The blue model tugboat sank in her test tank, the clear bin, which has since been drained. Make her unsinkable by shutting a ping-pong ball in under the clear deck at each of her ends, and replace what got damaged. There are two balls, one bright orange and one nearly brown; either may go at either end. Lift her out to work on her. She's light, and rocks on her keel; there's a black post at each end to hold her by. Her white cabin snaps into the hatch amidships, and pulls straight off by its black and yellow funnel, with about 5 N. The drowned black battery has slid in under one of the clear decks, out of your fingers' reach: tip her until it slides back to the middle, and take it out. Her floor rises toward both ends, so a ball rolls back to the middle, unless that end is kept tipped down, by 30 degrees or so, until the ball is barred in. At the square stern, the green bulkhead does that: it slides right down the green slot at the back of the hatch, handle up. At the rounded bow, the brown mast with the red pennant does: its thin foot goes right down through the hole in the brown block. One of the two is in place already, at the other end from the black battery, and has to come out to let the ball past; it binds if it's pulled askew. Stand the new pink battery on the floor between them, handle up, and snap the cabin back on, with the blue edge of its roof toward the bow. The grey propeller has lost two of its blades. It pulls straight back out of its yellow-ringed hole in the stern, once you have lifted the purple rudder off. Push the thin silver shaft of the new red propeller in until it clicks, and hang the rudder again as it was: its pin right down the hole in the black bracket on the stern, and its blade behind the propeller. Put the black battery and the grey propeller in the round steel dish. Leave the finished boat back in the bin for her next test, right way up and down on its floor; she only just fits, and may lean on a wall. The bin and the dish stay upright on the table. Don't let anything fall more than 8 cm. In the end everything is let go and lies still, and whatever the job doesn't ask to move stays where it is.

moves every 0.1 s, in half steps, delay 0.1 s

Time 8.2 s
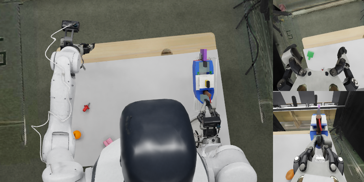C581 R576857294492499600600501508010e593801176 L438859356504583556600500493120e431815243

R489482507520494501491
R494486506510496501491
R498490506
R500490504
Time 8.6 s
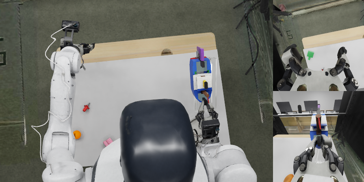C581 R574856294488489599599500512010e593804179 L438859356504583556600500493120e431815243

R500488504
R500488504
R500488504
R500488504
R500488504
R500490504
R502494502
R502496502
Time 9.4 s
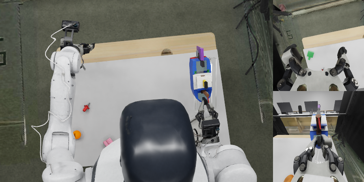C581 R574855295488488599599500512010e593804179 L438859356504583556600500493120e431815243

R502496502
hold
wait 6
R492500501500494500491 L503502492502506498460
R484502503500490500491 L505504484504510496460
